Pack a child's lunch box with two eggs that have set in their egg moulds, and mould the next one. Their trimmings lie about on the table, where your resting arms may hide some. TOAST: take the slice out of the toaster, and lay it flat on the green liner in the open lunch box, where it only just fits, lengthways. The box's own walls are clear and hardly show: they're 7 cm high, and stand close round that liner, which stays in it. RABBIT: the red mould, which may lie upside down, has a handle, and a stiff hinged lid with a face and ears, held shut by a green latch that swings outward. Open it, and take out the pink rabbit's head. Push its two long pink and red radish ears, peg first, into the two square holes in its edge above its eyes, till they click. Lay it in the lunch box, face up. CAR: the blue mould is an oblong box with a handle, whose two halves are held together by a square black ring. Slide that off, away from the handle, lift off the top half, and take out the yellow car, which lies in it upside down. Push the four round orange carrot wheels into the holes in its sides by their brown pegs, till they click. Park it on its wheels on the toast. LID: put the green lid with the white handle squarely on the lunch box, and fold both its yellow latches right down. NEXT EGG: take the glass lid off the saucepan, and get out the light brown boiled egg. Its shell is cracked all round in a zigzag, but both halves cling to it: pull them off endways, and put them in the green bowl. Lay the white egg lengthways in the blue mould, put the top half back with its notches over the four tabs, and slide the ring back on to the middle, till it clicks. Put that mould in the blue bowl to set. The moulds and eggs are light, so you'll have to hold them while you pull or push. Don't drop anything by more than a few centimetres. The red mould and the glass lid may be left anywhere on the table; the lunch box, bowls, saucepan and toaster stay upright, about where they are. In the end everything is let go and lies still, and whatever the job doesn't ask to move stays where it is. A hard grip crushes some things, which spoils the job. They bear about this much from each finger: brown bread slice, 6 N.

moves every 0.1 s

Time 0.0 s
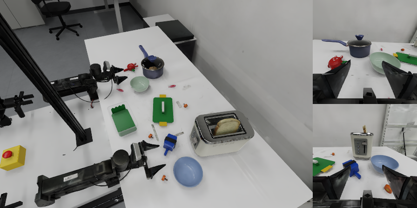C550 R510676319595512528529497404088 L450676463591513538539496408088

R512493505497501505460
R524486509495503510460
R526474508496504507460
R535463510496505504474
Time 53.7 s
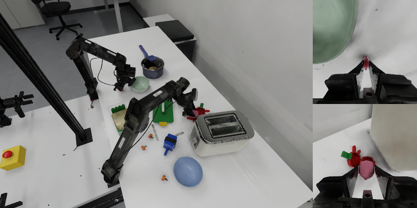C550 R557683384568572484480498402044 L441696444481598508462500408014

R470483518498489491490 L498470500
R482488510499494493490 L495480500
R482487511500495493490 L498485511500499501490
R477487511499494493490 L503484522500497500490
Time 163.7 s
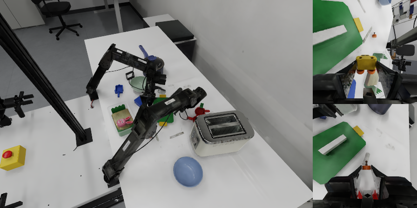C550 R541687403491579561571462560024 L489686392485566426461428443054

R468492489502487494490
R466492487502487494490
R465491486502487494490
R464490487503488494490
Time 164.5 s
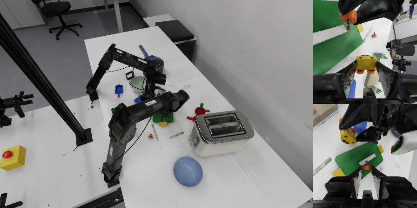C550 R513682392483580558543453577024 L489686392485566426461428443054

R468493487502488495490
R478495491501491496490
R482496492501491496490
R483497491500491496490
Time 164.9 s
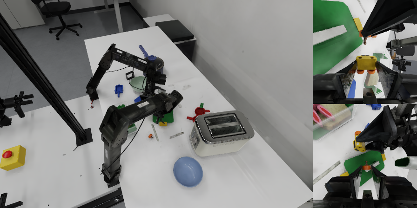C550 R505680389481580557531450581024 L489686392485566426461428443054

R483496491500491496490
R485497493500492497490
R488498493500493498490
R490500496500496499490
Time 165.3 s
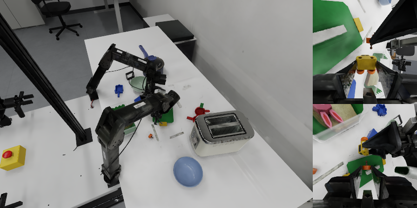C550 R501679387480580556522448583024 L489686392485566426461428443054

R489500498
R489500500
R491500501
R494500500
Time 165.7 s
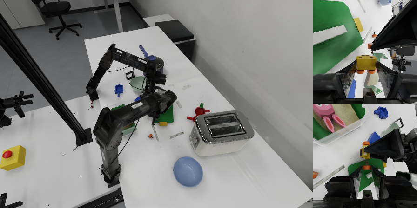C550 R498680388478580555521448583024 L489686392485566426461428443054

R496500499
R498499499
R499499498
R499499498
R498499498
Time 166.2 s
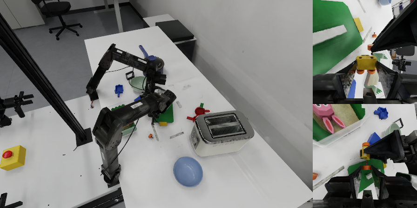C550 R497680388479580555521448583024 L489686392485566426461428443054

R498499498
hold
hold
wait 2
R498501501
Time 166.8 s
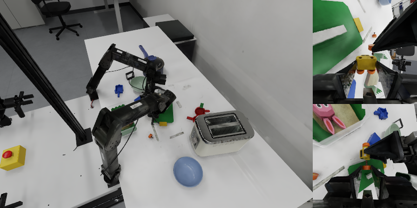C550 R497680388479580556521448583024 L489686392485566426461428443054

R495502502
R494502503
R494501504
R494501504
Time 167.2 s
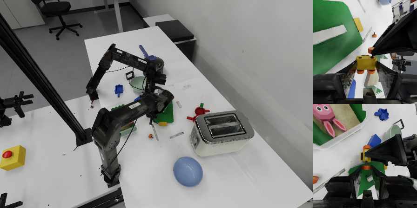C550 R495681388479581555521449583024 L489686392485566426461428443054

R493501504
R493501503
R494501503
R493502503
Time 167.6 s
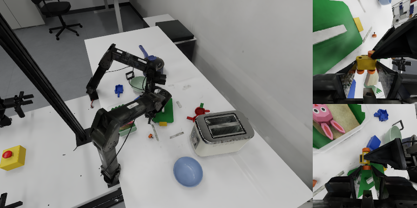C550 R493681389479580556521448583024 L489686392485566426461427443054

R492502503
R497501502
R499501501
hold
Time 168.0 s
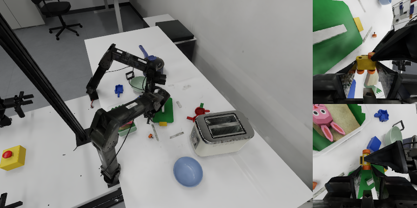C550 R492681390480581555521448583024 L489686392485566426461428443054

hold
hold
R498500501
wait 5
R499500501500499500516
R499500501500499500516
R500497498500500500513
R505493494
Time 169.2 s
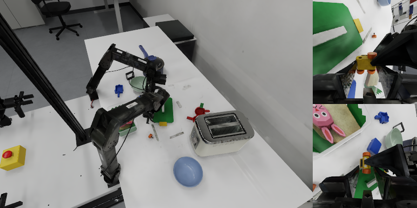C550 R491681390478580555521449583038 L490685392486566426460428444054

R508484488
R509476483
R505476485506502501500
R501481489511502504500
